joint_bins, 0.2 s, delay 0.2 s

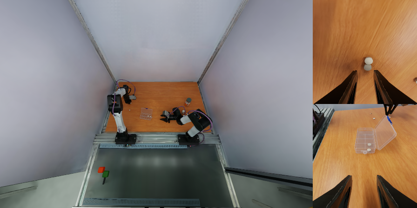R joints 32 92 16 41 -43 -25, 202 -45 60, 15 90 -42, 98 -17 -2, 36. L joints 4 124 90 -55 0 70, 409 335 26, 2 2 -100, -91 -41 -3, 25. Camera -162 6 967, 50 0 -86, 0 -100 0

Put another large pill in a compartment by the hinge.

128 128 128 128 128 128 99 128 132 129 128 128 127 69
